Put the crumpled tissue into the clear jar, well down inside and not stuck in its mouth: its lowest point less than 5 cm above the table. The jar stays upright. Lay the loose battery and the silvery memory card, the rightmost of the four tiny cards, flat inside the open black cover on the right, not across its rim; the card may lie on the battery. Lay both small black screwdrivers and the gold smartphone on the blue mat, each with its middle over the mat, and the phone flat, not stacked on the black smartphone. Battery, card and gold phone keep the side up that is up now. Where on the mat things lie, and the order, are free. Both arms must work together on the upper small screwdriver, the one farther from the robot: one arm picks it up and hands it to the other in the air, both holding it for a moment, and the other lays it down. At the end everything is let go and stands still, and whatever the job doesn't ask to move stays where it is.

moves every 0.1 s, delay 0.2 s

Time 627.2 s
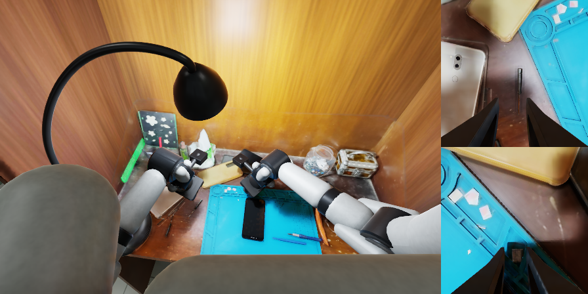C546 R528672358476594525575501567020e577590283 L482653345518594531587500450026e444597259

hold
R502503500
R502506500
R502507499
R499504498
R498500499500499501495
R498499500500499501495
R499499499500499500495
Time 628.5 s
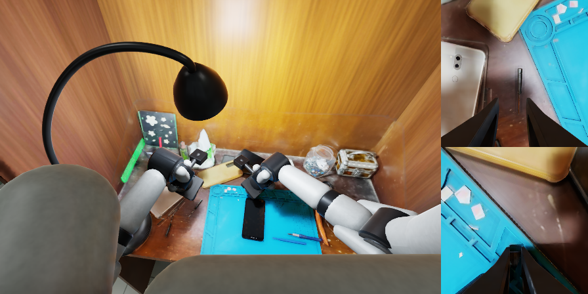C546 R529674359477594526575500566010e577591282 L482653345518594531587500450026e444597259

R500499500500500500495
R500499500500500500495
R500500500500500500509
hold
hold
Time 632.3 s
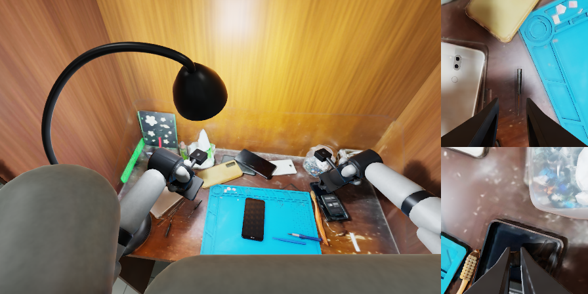C546 R597672363485594531591500542009e601582275 L482653345518594531587500450026e444597259

hold
hold
hold
R501501498
R501501498
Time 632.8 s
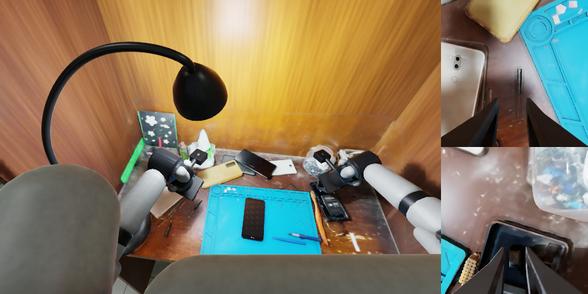C546 R597673363484594531591501542019e601582276 L482653345518594531587500450026e444597258

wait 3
R501490500 L500508497
R501480500 L500517494
R502466508 L501530490
R506459516 L500541487
R506462521 L499536491
R502469522 L499525496
R500486510 L501510500e501499503
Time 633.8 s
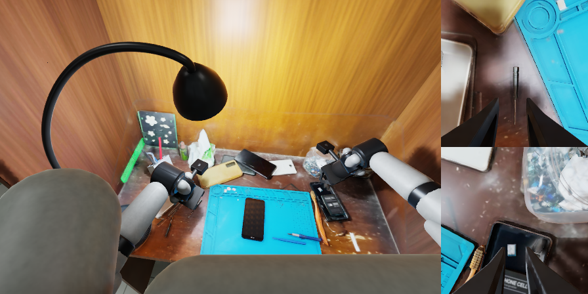C546 R598662367485594530591501542019e604578276 L482665342518594530587499450026e445598256

R500497501 L502503501
R498502497 L501499501
R498503497 L499499502
R498503497
R499501498
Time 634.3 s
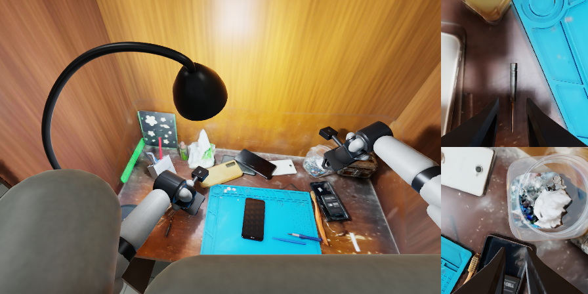C546 R599654372485593532591500542019e604574279 L482670341518594530587500450026e446599256

hold
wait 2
L499505498499500500500
L499511497
L500513497
L502511498
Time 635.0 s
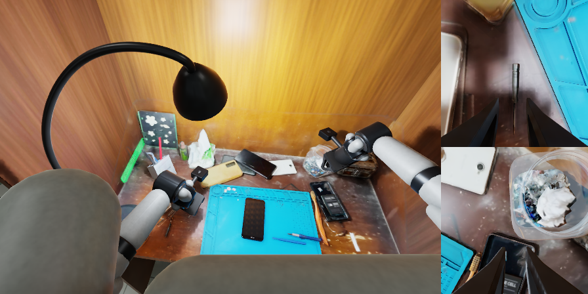C546 R598655372485594532591501542019e604574279 L482671342518594530587500450026e446599256

L502508499
L503505499
L503502500500501500495
L503501500500501500495
L503501499500501500495
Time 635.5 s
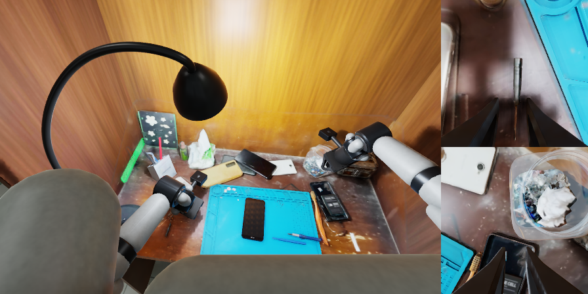C546 R598655372485594532591501542019e604574279 L481675341517594529587500451025e446599256

L504501498500501499495
L504501498500501499495
L502500499500500500495
L500500500500500500495
L500500499499500500495
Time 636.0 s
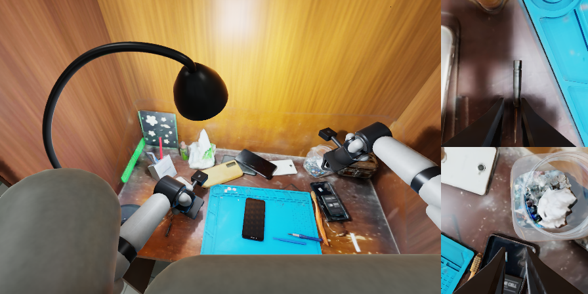C546 R598655372485594532591501542019e604574279 L481675341518594530586500450015e446599256

L499500499499500500495
L499500500500500500495
L500500499500500500495
L500500499500500500495
L500500500500500500495
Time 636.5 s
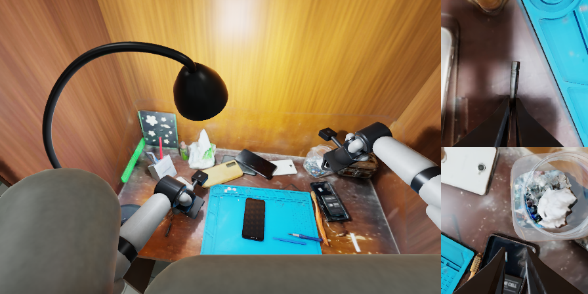C546 R598655372485594532591501542019e604574279 L482675341518594530586500450006e446599256

L500500500500500500495
L500500499500500500507
hold
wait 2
R491496495498497502500 L500489500
R483493490495494505500 L500478500
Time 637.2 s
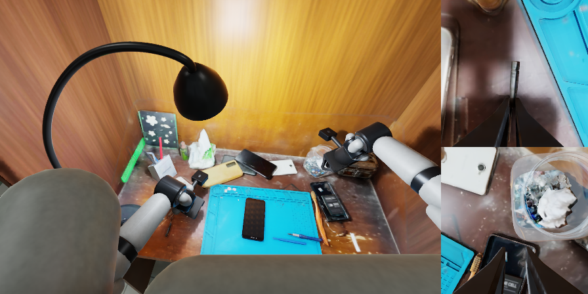C546 R598655372485594532591501542019e604574279 L482675341518594530586500450006e446599256

R468486482490489510500 L510468500503510505500
R462481476487486513500 L518464500507519511500
R456470479486484514500 L528470498512527514500
R455469478485484514500 L526474504516529515500
R453471475483484514500 L527480503518530513500
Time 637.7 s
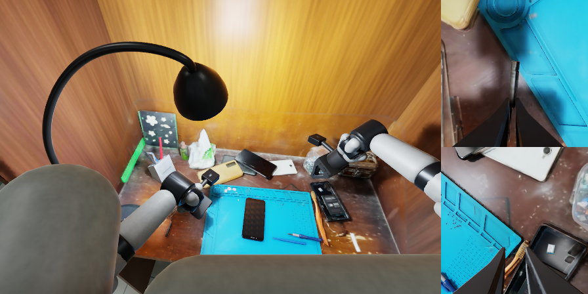C546 R583653360466593510581524554019e606570280 L489666338516594530575508435006e442595258

R453473475483484514500 L529479505519531511500
R452474476482485513504 L529479506521531508500
R449474476482486512500 L530480505522531506500
R451482476484488510500 L528484502522531503500
R454489477487490508500 L530484501521531501500
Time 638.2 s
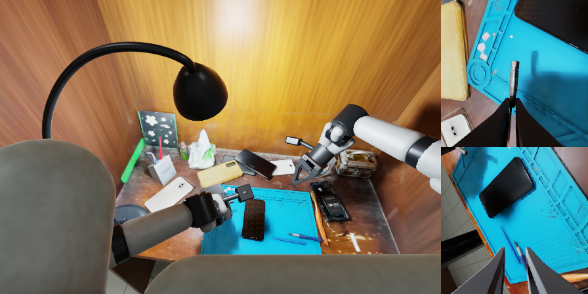C546 R559641344446578467553561558020e602561288 L507658336522585548527542414006e436584266

R469501482492495504500 L530483502521531498500
R481508489498498501500 L532483502521531495500
R492506497 L531484500520530492500
R498503499 L530486498517529491500
Re499492503 L523488500512522492500
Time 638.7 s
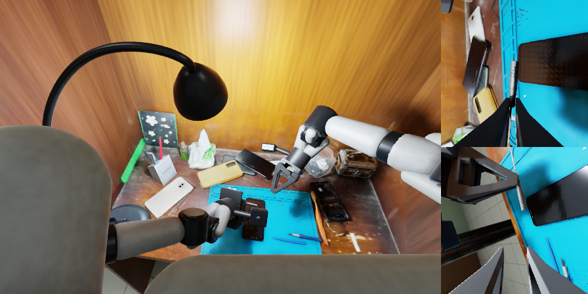C546 R543639334444566449540575553022e595561293 L524652334555563554485571432006e434577269

R500499503e498491504 L519487503509515493500
R502500504 L510489505506507496500
R502497507 L504493504503502498500
R501498503 L501495504
L501495503
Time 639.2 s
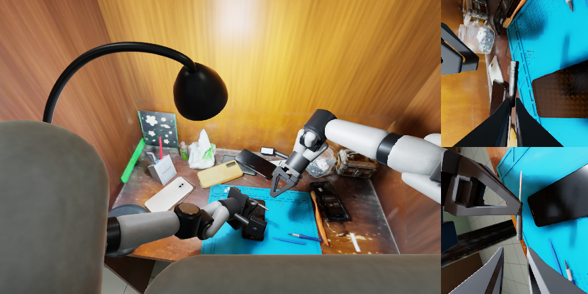C546 R542640333444565449541575552022e595561293 L532649332575550545476582449006e436577272

L501495503
L501495503
L501496503
L501496503
L501497501
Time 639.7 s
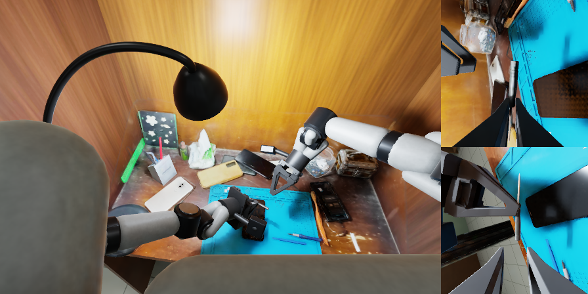C546 R542640334444566450541575553022e595560293 L532649332575549545476583450006e436577272

hold
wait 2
R497506495
R494512491
R491517486
R488520482
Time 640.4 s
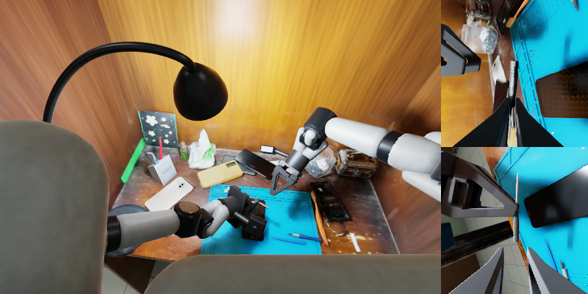C546 R542640334445567450541574553022e595561293 L532648333575549545476583450006e436577272

R489516485
R491511489
R494505495499500501495
R495501497499500501495
R497500498499500501495
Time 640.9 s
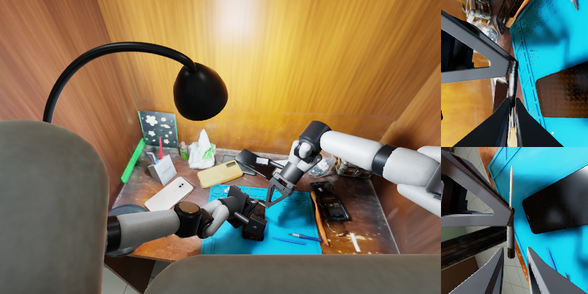C546 R539648328445567450541574553020e595565291 L532648333575549545476583450006e436577272

R498500498499500501495
R499500498499500500495
R498500498499500500495
R499500499499500500495
R500500498499500500495
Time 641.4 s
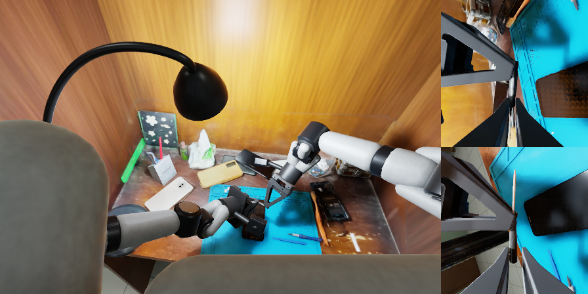C546 R538648328445567450541574554011e594566291 L532648333575549545476583450006e436577272

R501500499500500500495
R501500500500500500495
R501500499500501500495
R501500499500500500495
R500500499499500500507
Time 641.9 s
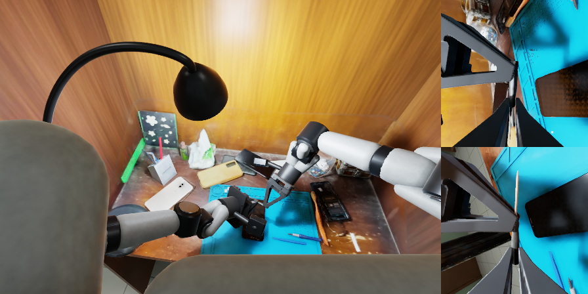C546 R537648328445566450541574553006e594566291 L532648333575549545476583450006e436577272

hold
hold
hold
hold
hold
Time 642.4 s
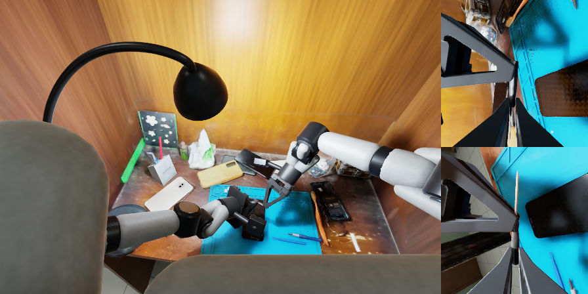C546 R537648328444566450541574553006e594566291 L532648333575549545476583450006e436577272

L500500500500500500514
L500500500500500500514
L501499501500500500510
hold
hold
hold
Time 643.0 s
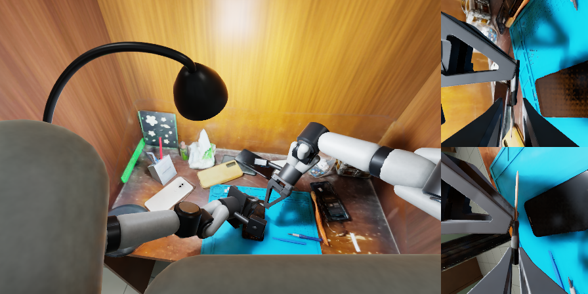C546 R538648328445566450541574553006e594566291 L532648333575549545476583450019e435576272

hold
L491496496
L484491491499500501500
R507493505502501499500 L465494487498508509500
R514487510503501499500 L449501485496516517500
R525497512514504491500 L436508491497522525500
R536508514525508483500 L435511495499526529500
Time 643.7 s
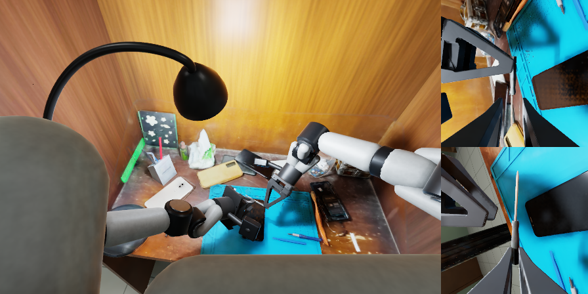C546 R539647328445566450541574553006e597567288 L523646327575557534462579451019e431568272

R536520508530511478500 L434516494501526532500
R538535494528513476500 L435516493502525532500
R532544487527514477500 L435516493505524531505
R530547489526514478500 L433515494508523531505
R519546491515509486500 L435516492510521529505
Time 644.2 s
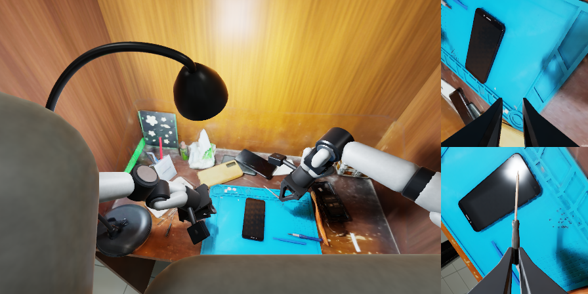C546 R555655335471596502570520568006e607573275 L492653324545589509413546483021e426551275

R507542493506504494500 L436517492511520528500
R502525503503501499500 L445524493511515523500
R499512505 L457529495510512518500
R500505503501500500514 L476528497506506509500
R499502501500500500513 L490527493500501503500
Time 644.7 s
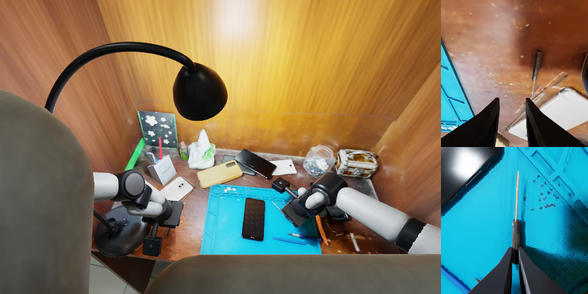C546 R560672332484597518577501564006e605585264 L466662322509598518401506516025e425546274

R499499501500500500508 L503515496
L503506499
hold
R500499502
R500499502
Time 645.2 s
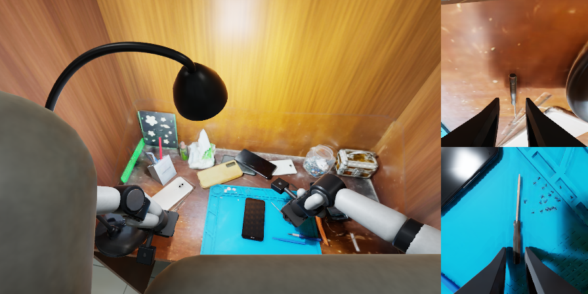C546 R560673332484597518577501564018e605585264 L461670320504598519402500519025e426550274

hold
hold
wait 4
L501504499
L501510499
L502512499
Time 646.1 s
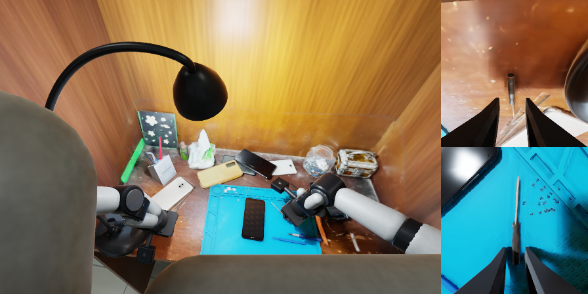C546 R560673333484597518577501564018e605585264 L461671320503598520402500519025e426551274

L502511500
L501507501
L501505501
L501502500501500500495
L501501500501500500495
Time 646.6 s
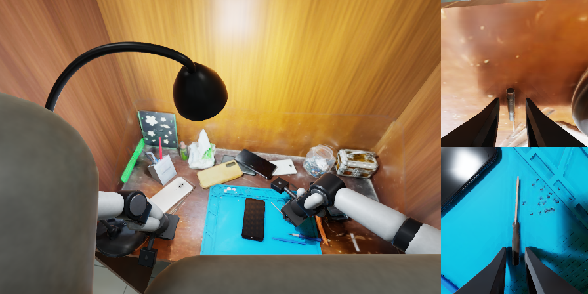C546 R560673333484597518577501564018e605585264 L461675320504598520402500519025e427554275

L501501500500500500495
L500501498500500501495
L500501498500500501495
L501501498500500500495
L500500499500500500495
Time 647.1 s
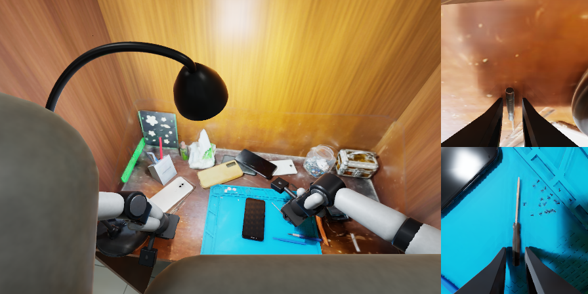C546 R560673333484597518577501564018e605585264 L461675321504598521402500519017e427555275

L500500499500500501495
L500500498499500501495
L499500499499500500495
L498500500500499500495
L498500499500499501495
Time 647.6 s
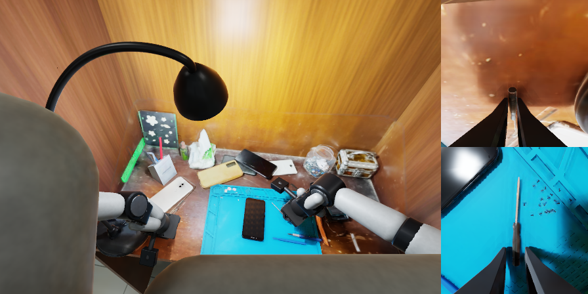C546 R560673333484597518577501564018e605585264 L462675321504598521402500519008e427555275

L498501498499499501495
L497500499500499501495
L497500499500500501507
L497500499
L498500499
L498500499
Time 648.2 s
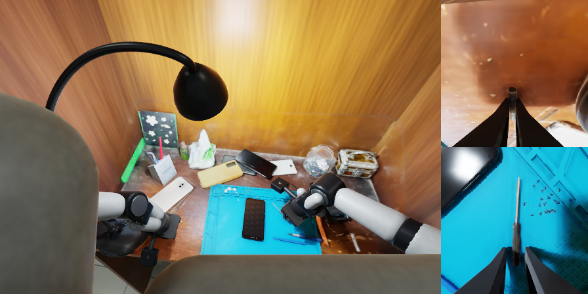C546 R560673333484597518577501564018e605585264 L462675321504598521402500519006e427555275

L498500499
L498500499
L498500500
L497500499
L498500499
L498500500
L498500499
L497500499
L498500499
R500490500 L498491499
R500481500 L498481500
R517474503 L514472500499498500500
R540474507 L526466505500495500500
R563482509 L548476504500494499500
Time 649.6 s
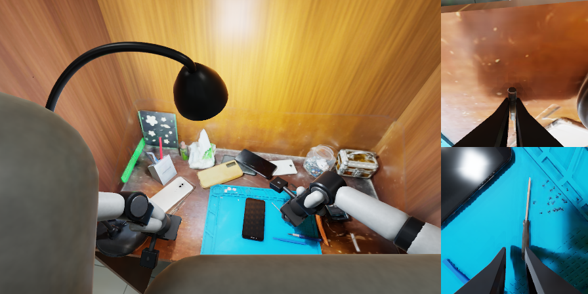C546 R559668332482597517576503565018e607582264 L463671320502598520402499518006e427554275

R567490508 L561488502500493499500
R565494506 L568496502500493499500
R565495506 L573497500499493498500
R549494506 L571497502499493498500
R534495505 L572497502499493498500
